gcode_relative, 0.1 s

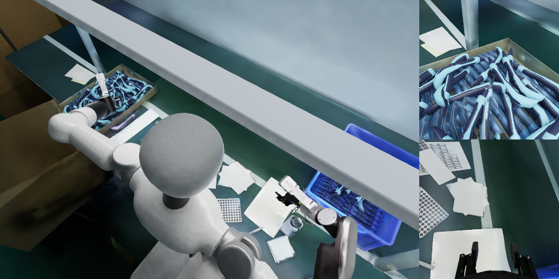R 335 -239 260, 38 66 -65, 92 -19 34, 50. L 311 844 106, 43 66 -61, 85 -53 3, 35. Camera -134 -224 1165, 44 34 -83, 61 -80 0

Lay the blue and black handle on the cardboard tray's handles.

T1 G91 G1 X0.0 Y0.0 Z0.0 A0.0 B0.0 C0.0 S50.1
T2 G91 G1 X-2.6 Y-4.8 Z9.9 A0.0 B0.0 C0.0 S35.8
